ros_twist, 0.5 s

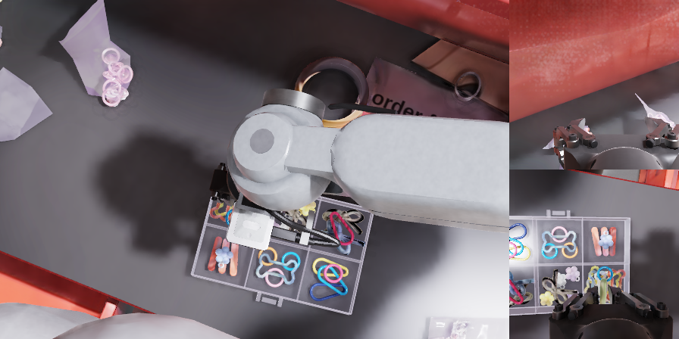R 270 63 27, -2 12 -99, -15 98 12, 17. L 300 454 204, 75 -29 -59, -40 -92 -5, 89. Camera 118 -14 1052, 19 7 -98, 36 -93 0

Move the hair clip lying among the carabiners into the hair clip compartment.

right_twist: {linear: {x: 0.000, y: 0.000, z: 0.004}, angular: {x: 0.00, y: 0.00, z: 0.00}}
right_gripper: {position: 0.003}
left_twist: {linear: {x: 0.000, y: 0.000, z: 0.000}, angular: {x: 0.00, y: 0.00, z: 0.00}}
left_gripper: {position: 0.089}
